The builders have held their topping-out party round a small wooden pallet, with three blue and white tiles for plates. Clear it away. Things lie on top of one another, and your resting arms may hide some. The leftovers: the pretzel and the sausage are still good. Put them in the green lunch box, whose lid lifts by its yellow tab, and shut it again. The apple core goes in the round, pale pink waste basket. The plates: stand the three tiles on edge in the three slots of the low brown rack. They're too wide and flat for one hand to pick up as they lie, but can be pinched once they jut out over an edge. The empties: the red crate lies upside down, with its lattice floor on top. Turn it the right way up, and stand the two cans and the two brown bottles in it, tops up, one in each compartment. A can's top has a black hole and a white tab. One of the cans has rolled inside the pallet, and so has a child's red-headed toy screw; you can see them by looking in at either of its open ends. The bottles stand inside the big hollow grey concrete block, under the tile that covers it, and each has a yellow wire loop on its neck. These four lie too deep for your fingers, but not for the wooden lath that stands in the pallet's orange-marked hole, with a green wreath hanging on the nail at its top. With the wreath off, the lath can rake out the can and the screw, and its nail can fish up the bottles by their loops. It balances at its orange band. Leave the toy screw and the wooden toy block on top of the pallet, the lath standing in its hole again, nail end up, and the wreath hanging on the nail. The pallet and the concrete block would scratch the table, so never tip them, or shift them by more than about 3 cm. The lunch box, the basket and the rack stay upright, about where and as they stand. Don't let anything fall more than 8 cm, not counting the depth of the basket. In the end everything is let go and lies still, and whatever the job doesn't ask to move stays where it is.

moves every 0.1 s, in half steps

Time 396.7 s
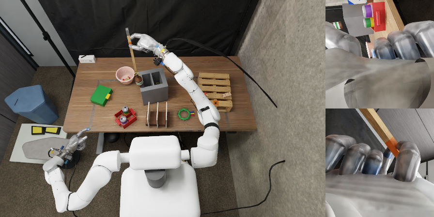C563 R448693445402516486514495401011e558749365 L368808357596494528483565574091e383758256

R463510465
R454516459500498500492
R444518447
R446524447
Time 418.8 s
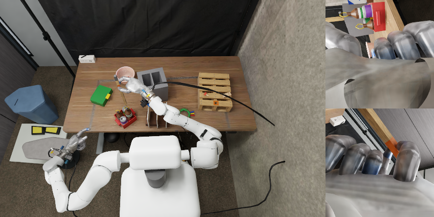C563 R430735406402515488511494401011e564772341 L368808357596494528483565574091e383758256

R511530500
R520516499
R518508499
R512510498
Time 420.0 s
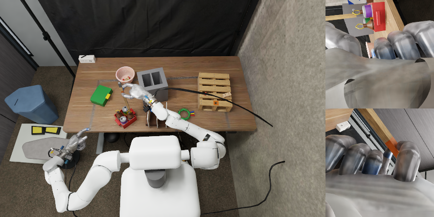C563 R432750406402515488511494401011e568774335 L368808357596494528483565574091e383758256

R495522513
R495516524
R493500532
R494494534
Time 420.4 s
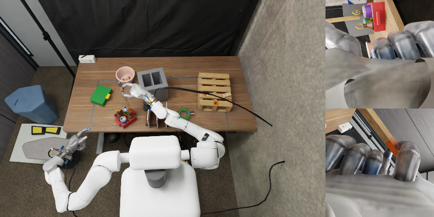C563 R431754410402516488511494401011e566774336 L368808357596494528483565574091e383758256

R498462525
R500438515
R500416506
R498414504
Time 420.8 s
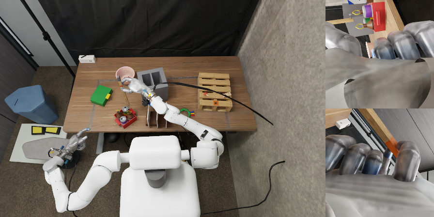C563 R431743413402516488511493401011e565772340 L368808357596494528483565574091e383758256

R499444502
R500474500
hold
hold
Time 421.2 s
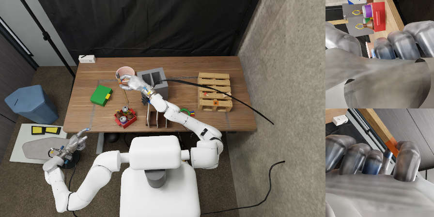C563 R431738413402516488511494401011e564771342 L368808357596494528483565574091e383758256

hold
R529494499502500494492
R558488496505502489492
R576484499508504486492
R551486497506502490492
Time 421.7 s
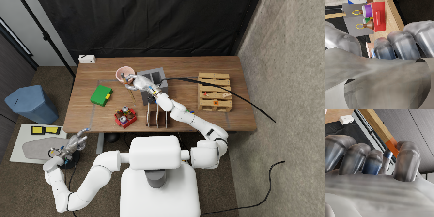C563 R440737412403523490510496401011e573768341 L368808357596494528483565574091e383758256

R553486498506502490492
R563488494507502488492
R576484499508504486492
R552488500506502492492
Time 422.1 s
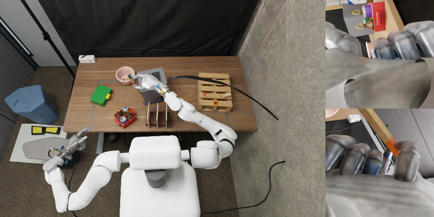C563 R452734411405531492509500400011e583762338 L368808357596494528483565574091e383758256

R554488501506504490492
R564492496508504486492
R574488498511504483492
R576490499514504482492
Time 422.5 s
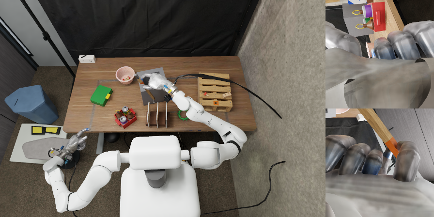C563 R465733410409541496507505400011e594755334 L368808357596494528483565574091e383758256

R577494502515504480492
R560498501511504483492
R561502504515504480492
R569506500518502477492
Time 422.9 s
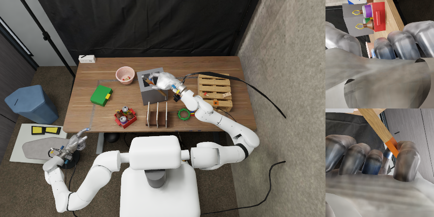C563 R477733410415553502507514401011e603745326 L368808357596494528483565574091e383758256

R552506504513504484492
R553510509516506483492e521476459
R562516506521504476492e520478446
R572522508523504471492
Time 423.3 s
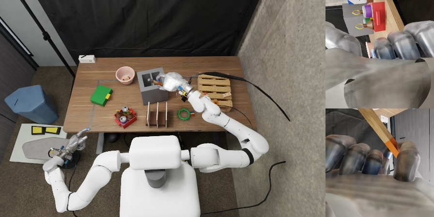C563 R488735410424564511508526404011e609739316 L368808357596494528483565574091e383758256

R573524511523506471492
R570526509525506471492e504516443
R565530510525506471492e497536445
R563530511524506473492
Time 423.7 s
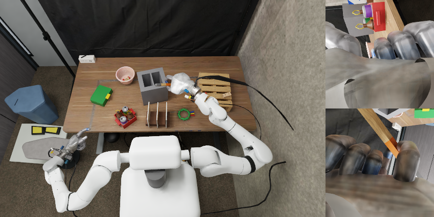C563 R501740412440575527512543410011e610739306 L368808357596494528483565574091e383758256

R561530510524506473492
R561532510524506473492
R561532510524506473492
R561532510525504471492e494518456
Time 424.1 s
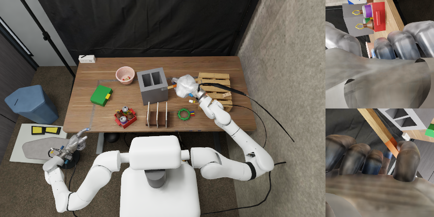C563 R512746414457579544520556420011e610741297 L368808357596494528483565574091e383758256

R561532510525504471492e493518458
R560530512524506473492
R561530510524506473492
R561532510524504473492
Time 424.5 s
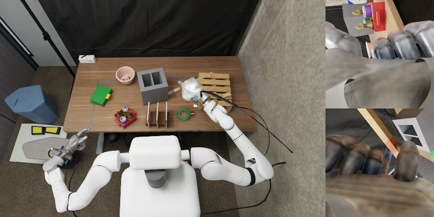C563 R524751415475576560531565431011e609743289 L368808357596494528483565574091e383758256

R561534510524502473492
R561534510524502473492
R561532510524502473492
R561532510525502471492
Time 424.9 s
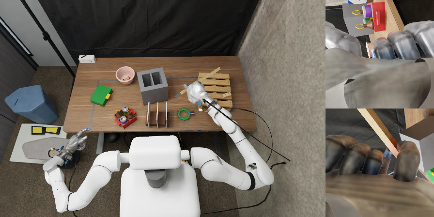C563 R535757417491566574546569444011e608744283 L368808357596494528483565574091e383758256

R563534511523502471492
R563534509522502472492
R564532512524500473492
R563532511522500472492
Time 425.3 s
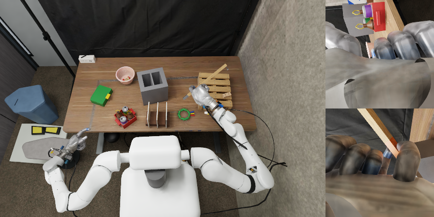C563 R546763419503552585561567457011e607744279 L368808357596494528483565574091e383758256

R563536511522500472492
R561534510523498471492
R563536511521498470492
R563536511521498470492
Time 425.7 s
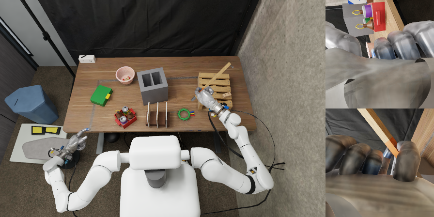C563 R558769421511535593576557470011e607745278 L368808357596494528483565574091e383758256

R563536511521496470492
R562534513521496470492
R563532515521496470492
R563530515521494470492
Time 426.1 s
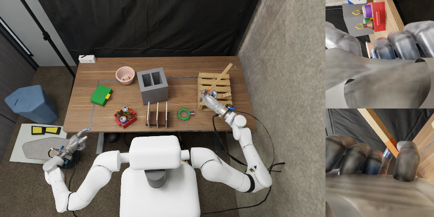C563 R568775423513519597587545480011e607747280 L368808357596494528483565574091e383758256

R564530513522494468492
R566532514522496468492
R563532515521496470492
R540518512514498482492
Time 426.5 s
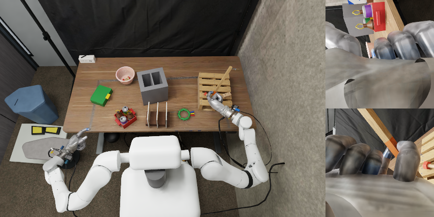C563 R581781425510500599596524490011e606750287 L368808357596494528483565574091e383758256

R535514510511498485492e505496530
R534516507514496482492e505494535
R536522506512498481492
R524518505507500488492
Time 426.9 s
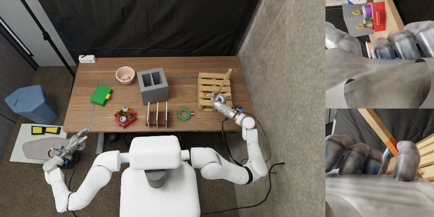C563 R587784426508490599599514494011e606751292 L368808357596494528483565574091e383758256

R517514505506500492492
R514514504505498493492e503494523
R512516503e505490524
R510516502502500494492
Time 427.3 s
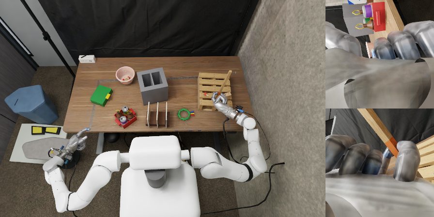C563 R589787427506487599599510495011e606751296 L368808357596494528483565574091e383758256

R510516502502500494492
R512512503504500495492
R509512504504500495492
R506508502e504494517
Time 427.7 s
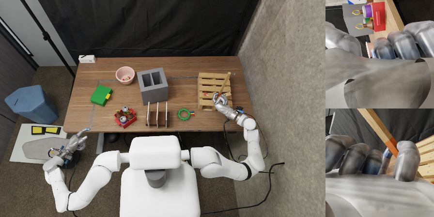C563 R591790427506485599600507495011e605753298 L368808357596494528483565574091e383758256

Re506488511
hold
hold
hold
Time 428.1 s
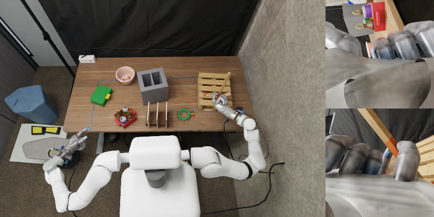C563 R591790427506485599600506495011e606751299 L368808357596494528483565574091e383758256

hold
R502502496
R502508494499502502492
R501512492
R500516494e503492497
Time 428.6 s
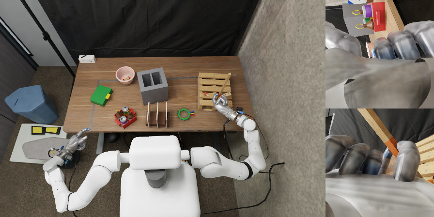C563 R591791426507485599600507494011e606751299 L368808357596494528483565574091e383758256

R500518496498502499492e503494503
R499516497
R497516497
R496516498
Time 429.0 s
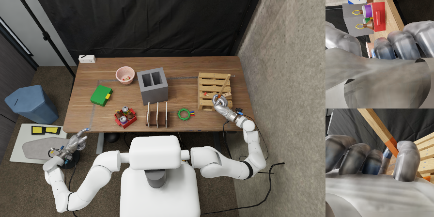C563 R591794426507486599600506494011e606751299 L368808357596494528483565574091e383758256

R498514499
R500514500
R500514500
R498518499e500502511
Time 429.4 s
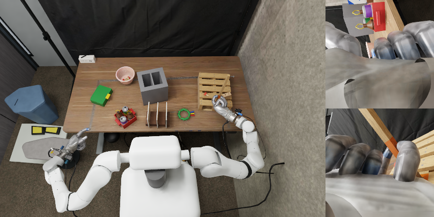C563 R591796426507485599600507493011e605753300 L368808357596494528483565574091e383758256

R499518497e500500511
R498518499
R500514500
R498514499
